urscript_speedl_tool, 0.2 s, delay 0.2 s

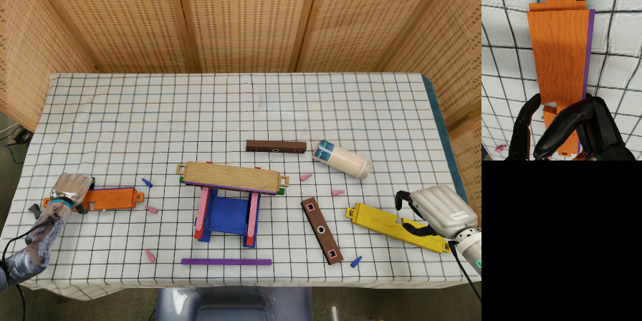R 364 648 123, -49 87 -8, -19 -1 98, 30, tips -22 99 110, -40 125 135, -40 85 90, -52 87 72, -66 87 59. L -468 830 208, 17 98 -14, -3 15 99, 63, tips 20 88 122, 39 139 139, 33 85 81, 45 87 64, 61 89 53. Camera 850, -1 93 38, 100 1 0

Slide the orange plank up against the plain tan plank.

speedl(in_tool([0.000, 0.000, 0.000, 0.00, 0.00, 0.00]), a=5) # right
rq_move(172) # right
set_thumb([0.000, 0.000, 0.000]) # right
set_index([0.000, 0.000, 0.000]) # right
set_middle([0.000, 0.000, 0.000]) # right
set_ring([0.000, 0.000, 0.000]) # right
set_little([0.000, 0.000, 0.000]) # right
speedl(in_tool([-0.027, -0.014, -0.120, 0.02, -0.01, 0.00]), a=5) # left
rq_move(144) # left
set_thumb([0.000, 0.000, 0.000]) # left
set_index([0.000, 0.000, 0.000]) # left
set_middle([0.000, 0.000, 0.000]) # left
set_ring([0.000, 0.000, 0.000]) # left
set_little([0.000, 0.000, 0.000]) # left
